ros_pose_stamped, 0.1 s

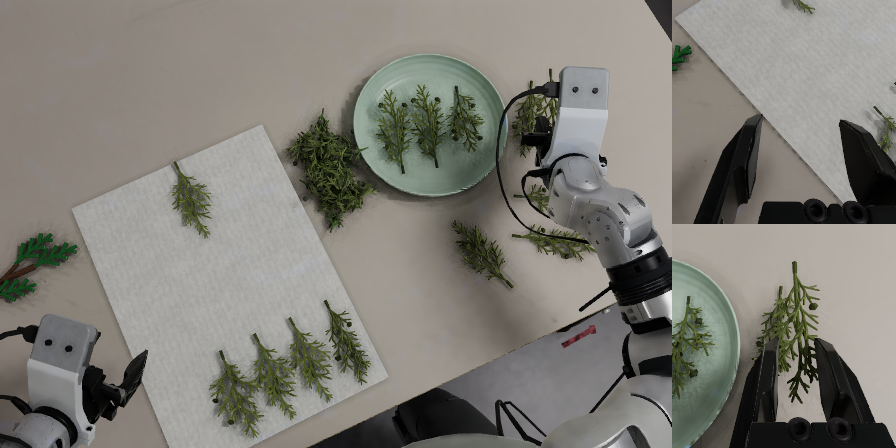R 358 -332 69, 70 -36 -61, -43 -90 4, 23. L 283 229 88, 55 -49 -67, -66 -75 1, 51. Camera 89 54 926, 27 -11 -96, -36 -93 0
right_pose: {position: {x: 0.3577, y: -0.3325, z: 0.0691}, orientation: {x: 0.878, y: -0.191, z: 0.425, w: 0.112}}
right_gripper: {position: 0.0227}
left_pose: {position: {x: 0.2827, y: 0.2293, z: 0.0878}, orientation: {x: 0.856, y: -0.322, z: 0.376, w: 0.147}}
left_gripper: {position: 0.0513}

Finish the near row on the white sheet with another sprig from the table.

right_pose: {position: {x: 0.3589, y: -0.3031, z: 0.0727}, orientation: {x: 0.897, y: -0.098, z: 0.424, w: 0.077}}
right_gripper: {position: 0.0000}
left_pose: {position: {x: 0.2838, y: 0.2219, z: 0.0881}, orientation: {x: 0.850, y: -0.338, z: 0.374, w: 0.154}}
left_gripper: {position: 0.0522}
